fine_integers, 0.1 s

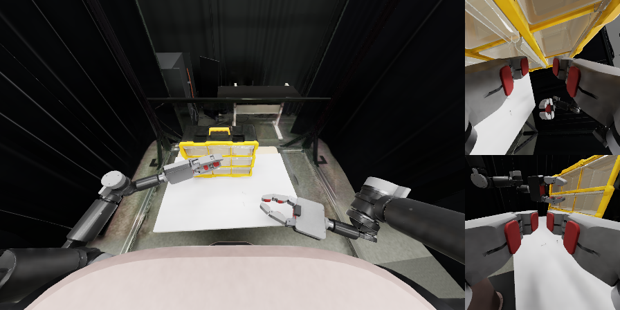R 322 -146 132, 36 93 -4, 93 -36 0, 24. L 515 60 212, 44 -89 -9, -23 -21 95, 56. Base. Camera 78 -1 750, 66 -1 -75, -1 -100 0
32200,-14649,13228,-15144,-10344,-14503,2361,51486,6021,21215,16861,1345,5697,5563,0,0,0

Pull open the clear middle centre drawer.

32218,-14636,13249,-15134,-10359,-14518,2432,51465,6013,21291,16842,1293,5745,5978,0,-26,-2
